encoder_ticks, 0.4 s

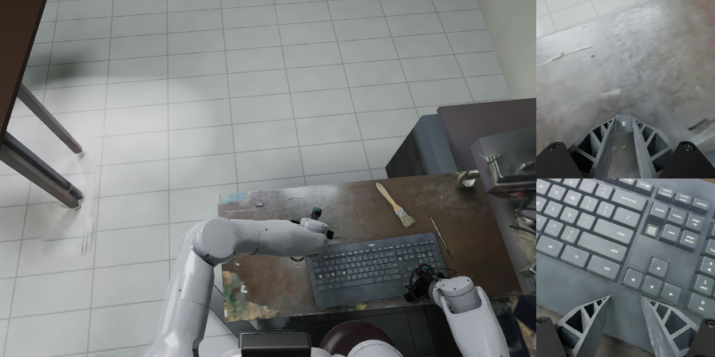R joints 26 27 -57 -99 34 29 34, 238 -459 28, 31 16 -94, 46 -89 0, 29. L joints 8 -98 34 -72 -148 5 48, 426 -149 40, 40 -13 -91, -30 -95 0, 16. Camera 76 21 1251, 40 -2 -91, -2 -100 1
2347,2354,1395,926,2438,2379,2435,29,2134,929,2440,1227,364,2110,2599,16

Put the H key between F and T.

2346,2354,1393,927,2437,2379,2434,30,2133,942,2418,1214,374,2119,2616,11
